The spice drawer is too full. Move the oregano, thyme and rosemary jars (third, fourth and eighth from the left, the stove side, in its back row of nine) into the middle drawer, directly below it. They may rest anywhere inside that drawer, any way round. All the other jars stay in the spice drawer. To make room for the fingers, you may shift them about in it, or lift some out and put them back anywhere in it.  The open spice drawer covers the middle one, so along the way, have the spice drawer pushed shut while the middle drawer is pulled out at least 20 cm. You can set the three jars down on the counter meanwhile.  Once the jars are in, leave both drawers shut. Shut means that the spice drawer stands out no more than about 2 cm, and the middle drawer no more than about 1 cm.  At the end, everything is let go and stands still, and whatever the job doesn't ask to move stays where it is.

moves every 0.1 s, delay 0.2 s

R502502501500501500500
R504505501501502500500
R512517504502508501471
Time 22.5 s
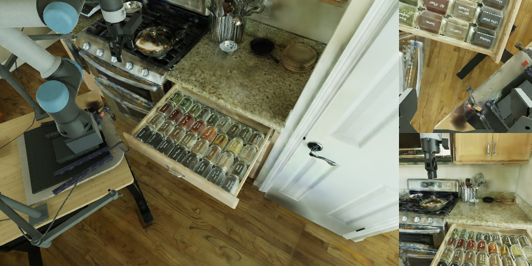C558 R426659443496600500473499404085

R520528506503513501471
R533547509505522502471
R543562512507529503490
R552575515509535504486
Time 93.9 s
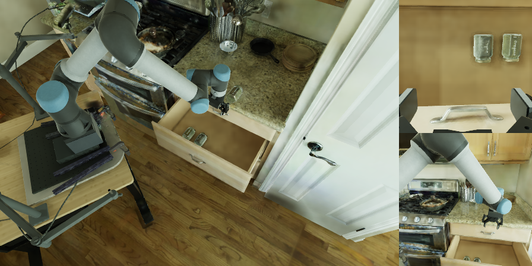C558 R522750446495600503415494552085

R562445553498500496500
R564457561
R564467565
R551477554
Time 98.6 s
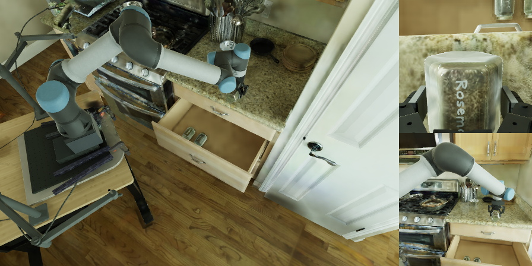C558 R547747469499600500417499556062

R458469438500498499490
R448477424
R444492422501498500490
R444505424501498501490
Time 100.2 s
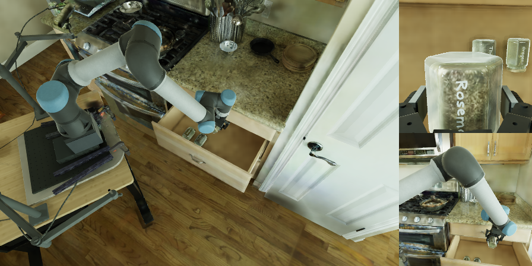C558 R522790443482598511417479551062

R501618504
R501617504
R501608504
R501600504
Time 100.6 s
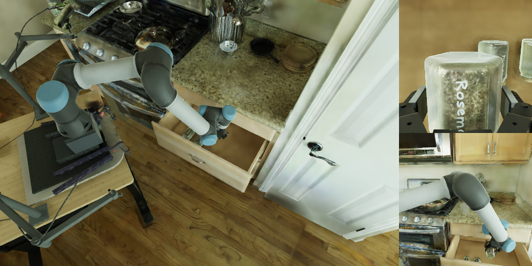C558 R522821445478597514418474551062

R501584503
R500571502
R500555502
R499543501
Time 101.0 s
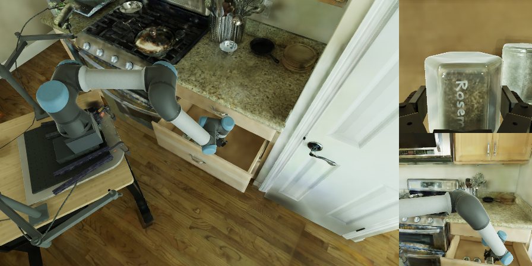C558 R523842445478596514418474551062

R499530501
R499520501
R499512501
R499507500
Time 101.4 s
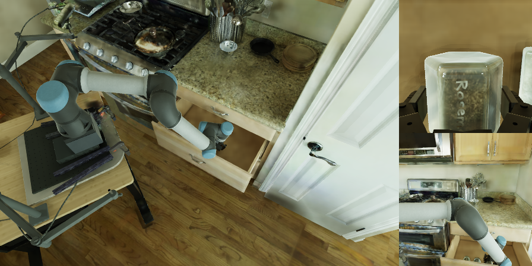C558 R523853446478596514418474551062

R499504500500500500523
R499502500500500500523
R499501500500500500523
R500500500500500500523
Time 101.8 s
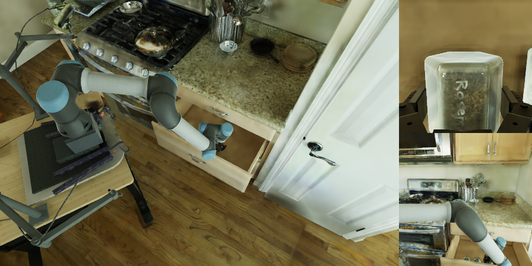C558 R523855446478596514418474551062

R500500500500500500517
hold
hold
hold
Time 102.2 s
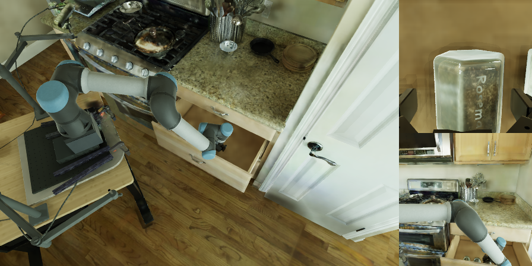C558 R523855446478596514418474551085

R500495500
R500490500
R499470498
R500451497
R500428496
R500411495
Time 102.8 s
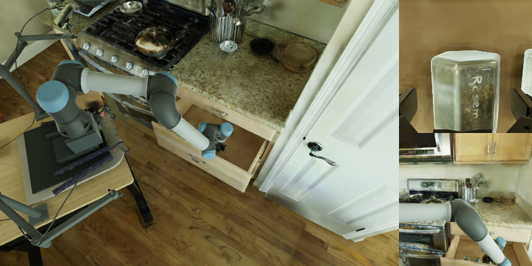C558 R522853446477596514418473551085

R499398494
R499389493
R496385491500501498460
R493384489501501497460
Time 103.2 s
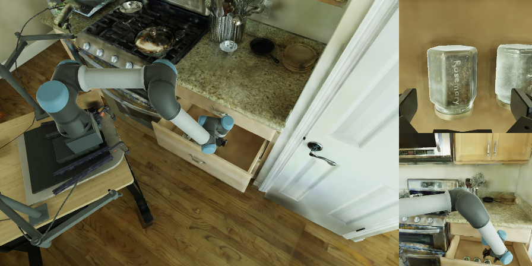C558 R521831445477596514418473551085

R484387482502501493460
R476390476503501489490
R465407462505501485468
R457423450506501482481
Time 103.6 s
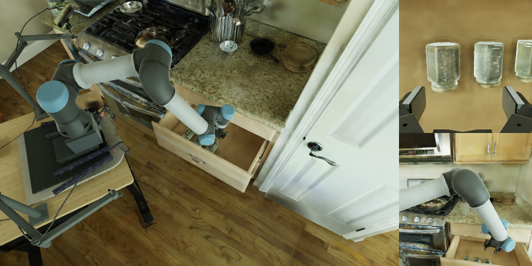C558 R520808443480597515418475551064

R449446434507502480494
R444464422508502479494
R441477413508503479500
R439485409508503479500
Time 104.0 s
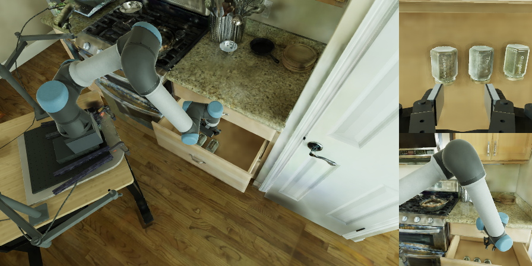C558 R509788430495598521415485551038

R446499418507503482500
R453512429506502484500
R468534451504502488500
R480553470502501492500
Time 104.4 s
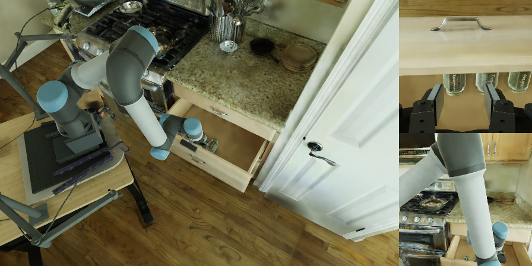C558 R495786409511596527415495552039

R491566487501501496500
R497573498
R504565508
R508555514
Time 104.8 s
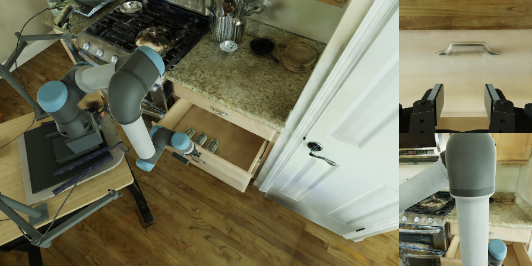C558 R491799403517594529415499553039

R511538518
R512526520
R512515519501500499500
R511508518
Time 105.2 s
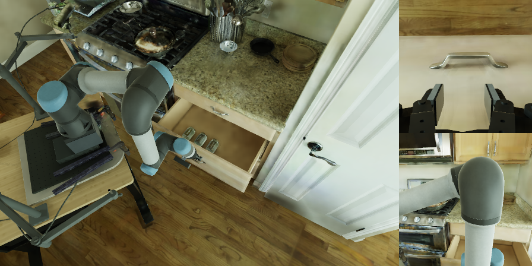C558 R493812406518594529415500553039

R512504520
R514502522502500499500
R521501532503500498500
R527500542504500497500
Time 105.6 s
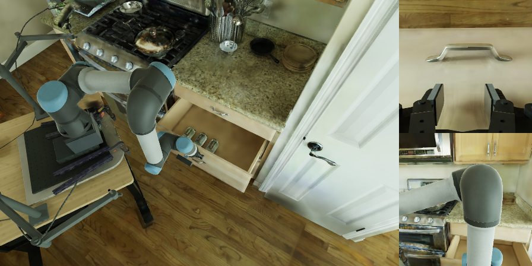C558 R496814411518594530415500553039

R536500558506500496500
R544499570508500495500
R549499579509499494500
R553499585510499494500
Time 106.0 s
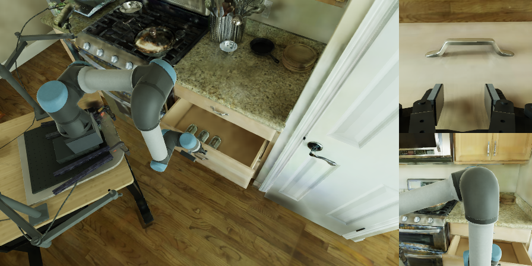C558 R502814421521592533415500553039

R552498584510499494500
R550498581510500494500
R545498573509500495500
R540498565508500495500
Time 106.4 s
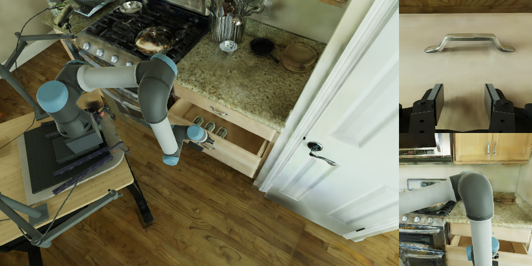C558 R513814438524589539415500553039

R534498556507500496500
R530498549506500496500
R524499540505500497500
R520499533504500497500
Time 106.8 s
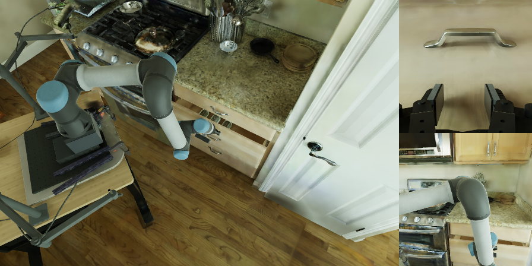C558 R523814454528585545415500553039

R515499524503500498500
R510499517
R506499510
R504499506
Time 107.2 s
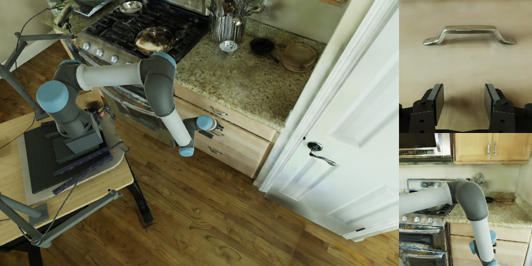C558 R528814463530582548415500553039

R502499503
R501499502
hold
hold
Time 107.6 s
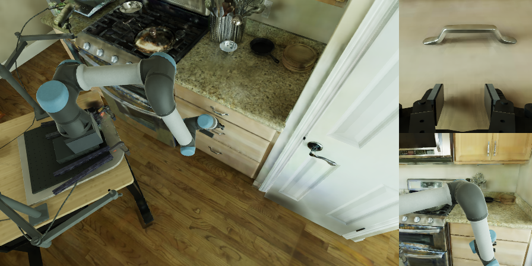C558 R529814464530582549415500553039

R499498498500500500540
R497498495500500500540
R490492484500500500540
R483485472500500500540
R475472456500500500532
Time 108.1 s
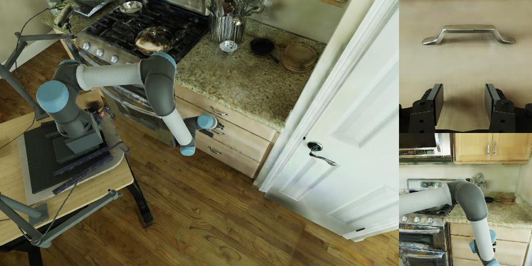C558 R529814464530582549415499553053

R468460445500500500519
R466453440499500499507
R465449440499500499506
R472457451
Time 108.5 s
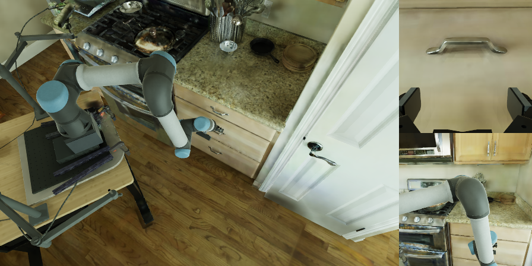C558 R523809456529582549415499553082

R479466462
R487478475
R493486484
R497492490
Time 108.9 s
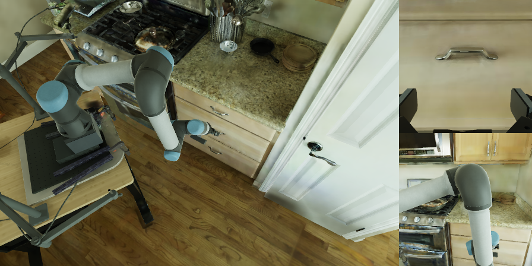C558 R516798444530582549415500552085

R499495493
R500496495
R500497496
R500498496
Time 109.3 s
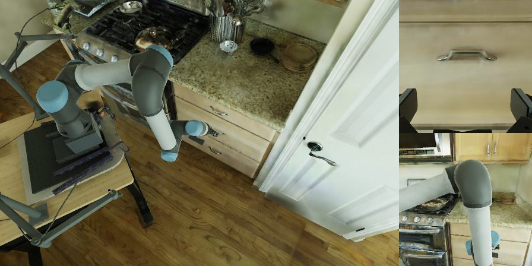C558 R515797442530582549415500552085

R500498497
R500499498
hold
hold
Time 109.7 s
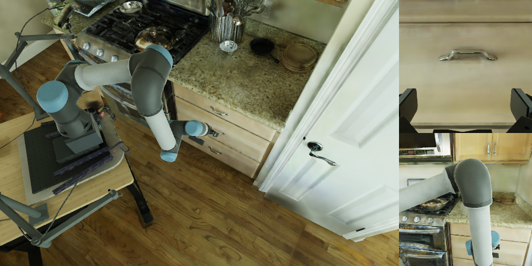C558 R515796441530582549415500553085

hold
hold
hold
hold
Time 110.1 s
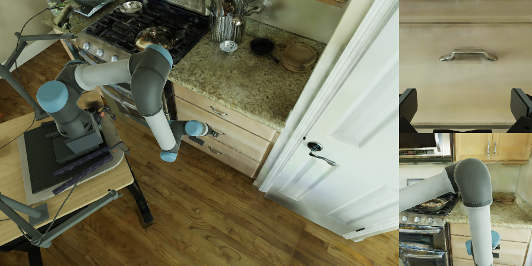C558 R515796441530582549415500553085

hold
hold
hold
hold
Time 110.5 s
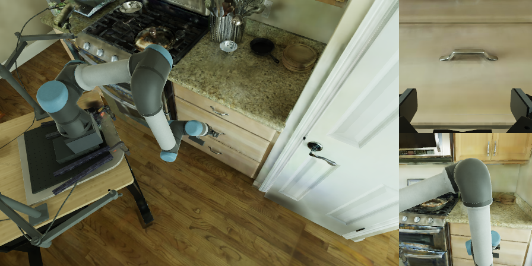C558 R515796441530582549415500553085

hold
hold
hold
hold
